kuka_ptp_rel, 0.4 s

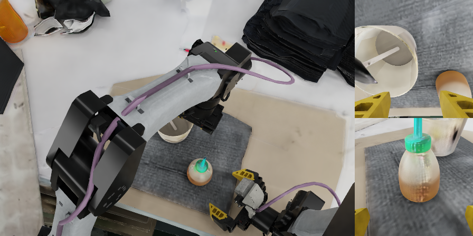R joints -24 118 27 -2 -71 -92, 239 -109 64, 37 87 -33, 92 -40 -1, 94. L joints -26 123 99 -69 -7 -15, 367 12 147, 2 12 -99, -20 -97 -13, 48. Camera 101 -26 777, 38 11 -92, 28 -96 0

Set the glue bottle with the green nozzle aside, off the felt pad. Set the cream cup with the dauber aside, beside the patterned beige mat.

R: PTP_REL {A1 13.85, A2 10.00, A3 -5.75, A4 47.38, A5 4.89, A6 34.39}
L: PTP_REL {A1 0.47, A2 2.57, A3 -5.13, A4 7.59, A5 -0.02, A6 0.47}
L: GRIP(48.2)
